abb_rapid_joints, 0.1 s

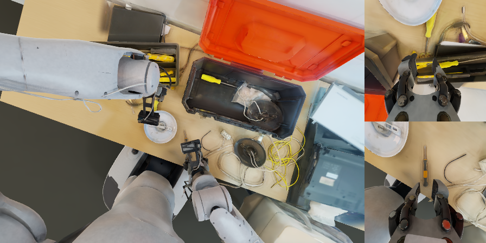R joints -67 -50 28 -130 -56 29 78, 216 -42 85, 15 32 -94, 68 -72 -13, 28. L joints -28 -54 53 -103 98 -42 17, 355 214 122, -7 -7 -100, -38 92 -3, 33. Camera 373 93 770, -9 -4 -100, 53 -85 -1
T_ROB_R: MoveAbsJ [-66.9,-49.9,28.4,-129.8,-56.1,28.6,78.1], vmax, fine, tool0;
T_ROB_R: g_MoveTo 28.4;
T_ROB_L: MoveAbsJ [-27.9,-53.9,53.2,-102.8,98.0,-41.6,17.3], vmax, fine, tool0;
T_ROB_L: g_MoveTo 33.4;

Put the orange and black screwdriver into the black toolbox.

T_ROB_R: MoveAbsJ [-67.7,-49.6,28.2,-129.3,-56.0,29.1,77.4], vmax, fine, tool0;
T_ROB_R: g_MoveTo 27.5;
T_ROB_L: MoveAbsJ [-25.9,-56.4,54.3,-100.1,100.8,-39.7,20.5], vmax, fine, tool0;
T_ROB_L: g_MoveTo 33.7;
